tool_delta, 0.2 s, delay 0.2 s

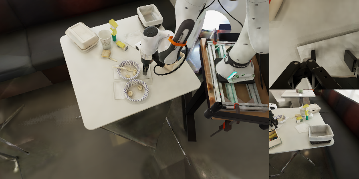R 75 965 645, -2 100 1, -17 1 -99, 56. Camera 975, 0 89 46, 100 0 0

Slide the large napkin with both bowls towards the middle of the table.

R487442509499504500499
